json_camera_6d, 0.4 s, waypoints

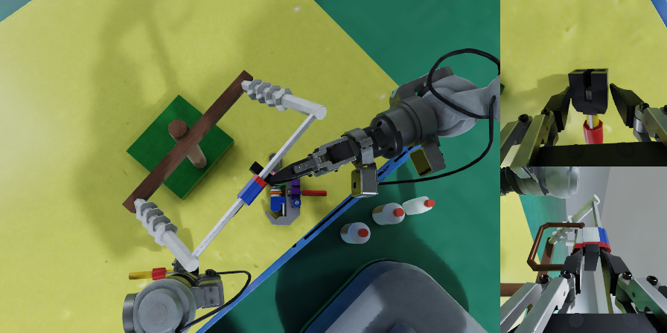R 38 17 547, -93 34 -15, 9 -17 -98, 25. L -145 246 865, -7 8 99, 6 100 -7, 47. Camera 957, 0 -19 -98
{"right": {"position": [0.038, 0.017, 0.547], "rotation": [0.361, 0.923, -0.130, 0.090, -0.173, -0.981], "gripper": 0.025}, "left": {"position": [-0.145, 0.246, 0.865], "rotation": [0.996, -0.050, 0.078, 0.056, 0.996, -0.075], "gripper": 0.047}}

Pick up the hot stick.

{"right": {"position": [0.039, 0.018, 0.547], "rotation": [0.360, 0.924, -0.130, 0.090, -0.173, -0.981], "gripper": 0.025}, "left": {"position": [-0.017, 0.266, 0.857], "rotation": [0.930, 0.367, -0.031, -0.367, 0.919, -0.143], "gripper": 0.002}}
